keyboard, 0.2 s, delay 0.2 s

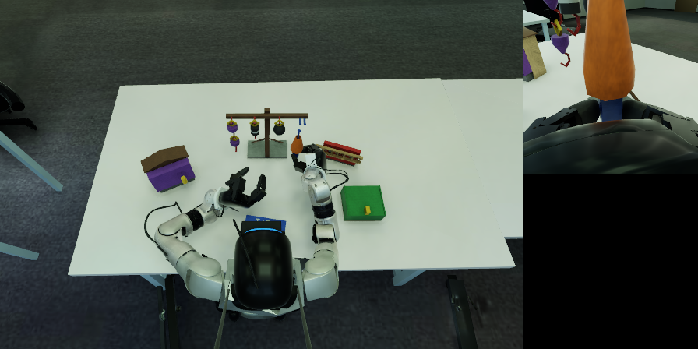R 99 869 547, -76 23 61, 63 3 78, 18, tips -28 74 127, -28 99 122, -56 44 53. L -34 799 435, 55 -18 82, 78 -25 -58, 49, tips 27 54 123, 31 115 125, 53 41 49. Camera 995, -2 88 48, 100 2 0

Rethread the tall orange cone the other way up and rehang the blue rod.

R> d4 r2 w5 e1 x18 L> x3
